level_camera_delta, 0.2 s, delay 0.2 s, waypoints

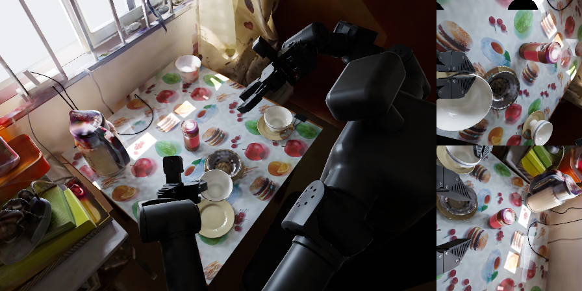R 75 753 687, -64 77 -6, 18 23 96, 69. L -64 867 442, 22 78 59, 97 -22 -7, 7. Camera 996, 0 82 57, 100 0 0

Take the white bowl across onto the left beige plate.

R500502498500499500502 L494537456498514500493
